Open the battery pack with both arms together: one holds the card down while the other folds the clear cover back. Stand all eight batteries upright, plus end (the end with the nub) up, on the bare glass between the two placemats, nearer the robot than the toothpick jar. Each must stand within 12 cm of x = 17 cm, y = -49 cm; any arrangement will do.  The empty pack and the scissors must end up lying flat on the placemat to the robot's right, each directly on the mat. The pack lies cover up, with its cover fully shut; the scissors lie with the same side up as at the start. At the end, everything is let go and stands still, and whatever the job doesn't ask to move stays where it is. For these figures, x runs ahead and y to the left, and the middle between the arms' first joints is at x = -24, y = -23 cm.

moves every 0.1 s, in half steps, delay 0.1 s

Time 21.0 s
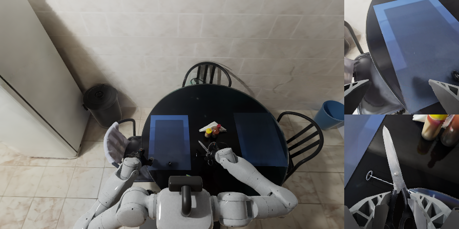C555 R570812386483586547594501533029e631743297 L464798377520579558594502466079e408758274

R580502501500508498490 L569506487483508508500e487498603
R580502503499508496490 L570508483483508508500
R579504505499510496490 L568508483485508507500
R578504510502510498490 L571508481486506503500e524518583
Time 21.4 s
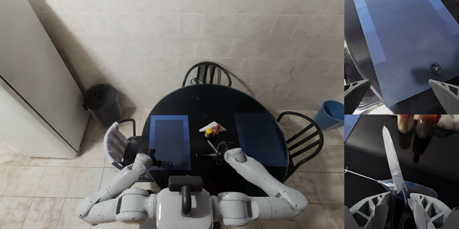C555 R584812386485587548596501528029e635733293 L477801373517587546592501462079e407760293

R578506512500510498490 L567508477487504505500e522506585
R577506514500512498490 L562510472487504507500
R576506518502514498490 L565512472489504504500
R574508521500514498490 L561512469489504504500
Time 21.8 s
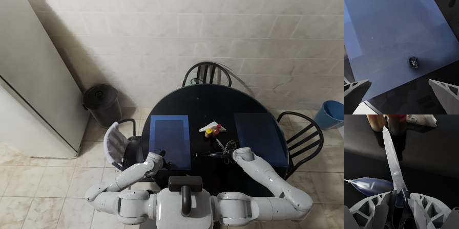C555 R599813389489586549598500520028e636727292 L491803367516592536592500461079e412761311

R573508523500516500490 L554512466489504506500e517438609
R569506528502516500490 L552514464491504508500e528442600
R566506531502516500490 L550514465493504508500
R566506533500516500490 L548514459493502506500
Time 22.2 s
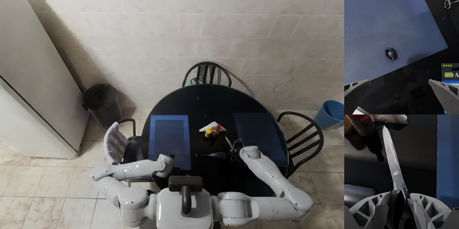C555 R613816393495587550600500510028e636728292 L502806359513595528592499460079e417752331

R567504535500518500490 L548516457493500506500e552464573
R567504537502518500490 L546516457495500505500
R567504535502516500490 L544516458495502505500
R566506533502516500490 L546516455493500504500e569476553
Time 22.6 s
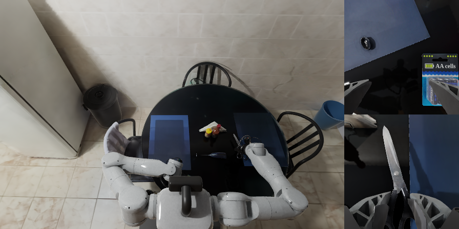C555 R626818399501587549600500498028e635734295 L513809350510597523592499461079e428746344

R567504535502518500490 L546516457495500503500e574478550
R538500523502512502490 L526510478
R533502520502508502490 L522510479497500505500
R539506520502508500490 L529510473e553484526
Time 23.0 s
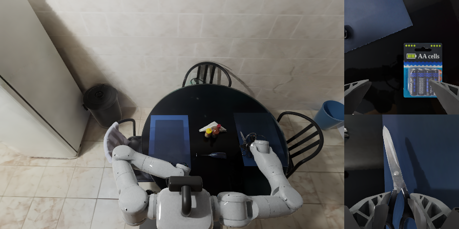C555 R637819404506587549599500489028e633739298 L520812342508598519592500462079e440743352

R541508518500510500490 L531512471496500501500e553476526
R521504512 L512506491
R519504510 L511508494
R520508508 L514510491e532476516
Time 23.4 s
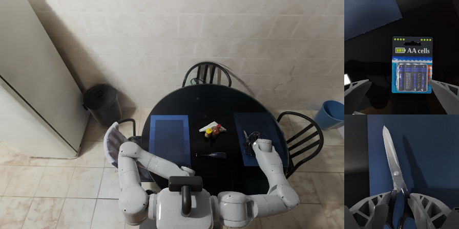C555 R643821407507587549599500485028e631742301 L525813338507598517593499462079e448741356

R520510506502504500490 L514512489e537466519
R516506507 L508508498501502504500
R513506505 L507508496
R511502506 L507506496e525470511
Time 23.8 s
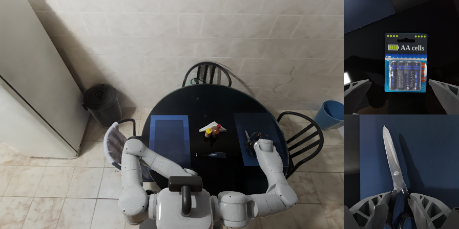C555 R646823407508587549599500483028e631743302 L527815335507598516592500462079e453737358

R511502504e502492510 L507506494e528458514
R511502504e502490510 L505504503
R515502503500502498490 L504506501
R511498506 L504504499e522468508
